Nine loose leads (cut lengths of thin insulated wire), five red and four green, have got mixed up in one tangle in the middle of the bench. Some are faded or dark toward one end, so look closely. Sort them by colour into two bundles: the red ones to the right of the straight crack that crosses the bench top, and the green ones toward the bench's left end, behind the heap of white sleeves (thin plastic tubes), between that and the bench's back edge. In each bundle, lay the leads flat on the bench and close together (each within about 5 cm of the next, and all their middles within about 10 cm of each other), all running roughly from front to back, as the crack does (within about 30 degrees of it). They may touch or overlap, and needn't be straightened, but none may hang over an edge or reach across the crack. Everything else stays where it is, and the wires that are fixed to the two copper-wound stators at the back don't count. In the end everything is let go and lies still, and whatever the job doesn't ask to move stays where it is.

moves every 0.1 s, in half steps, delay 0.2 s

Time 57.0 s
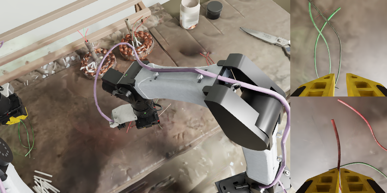C562 R484668316501600500476501597001 L378666321500600499587500550013

R502506501
R500506500
R500506500
R500506500
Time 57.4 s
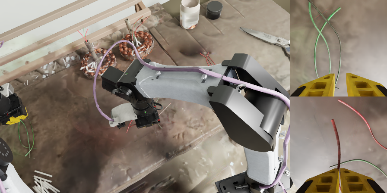C562 R485666316501600500476501597001 L378666321500600499587500550013

R500506500
R500506500
R500506500
R500506500
R500506500
R522506520499504498500 L532504504501500498507
R543506540499508498500 L562504508501502498507
R575504569499534498500 L610500512500512500500
R600502592499558498500 L644482527505520503500
R608496600500580500500 L658470535511530505500
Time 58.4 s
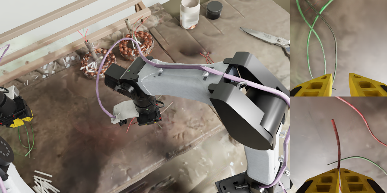C562 R488667319501600499481501598001 L383669320502600496588500548019

R606490602504594501500 L658470537511534505500
R602488599504602501500 L653480531510536503500
R600488598504604501500 L652486527508538502500
R599486602506608502500 L654490521506538502500
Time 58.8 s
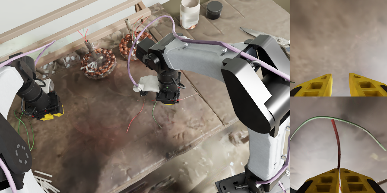C562 R505668336502600497522502597001 L410668324501600496596500529019

R599490604504608501500 L656486522506540502500
R602500601500606500500 L655484524506540500500
R605504597496606499500 L657484524506540500500
R592518584496582499500 L656484526506538500500
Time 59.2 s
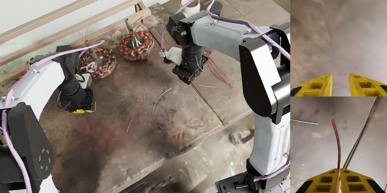C562 R522666353500600500571500571001 L437668328500600496600500503019

R577530568496558499500 L658490527502538499500
R546550537496530499500 L657504518496536501500
R522564518498514499500 L654514511493534502500
R504554509 L631528503491522502500
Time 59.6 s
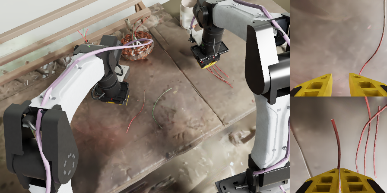C562 R538670367500600499594500535001 L464665333500600503597500477019

R500542506 L612538500493512502500
R500524506 L565558496493502502500
R500514506 L530574497493494502500
R501510504 L506564500495492503500
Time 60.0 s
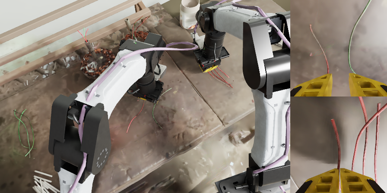C562 R539677368500600498595501531001 L488669335500600502592500460019

R502510501 L499554502498492501500
R501510498 L499540502498494499500
R501510498 L499534502
R502510499 L500528500
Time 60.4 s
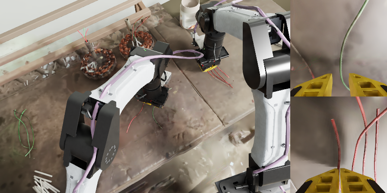C562 R539677369500600499595501531001 L490677335499600500592500461019

R502508499 L498524499
R502504499 L499520498496496501500
L499518498496496501500
L499518498496496501500
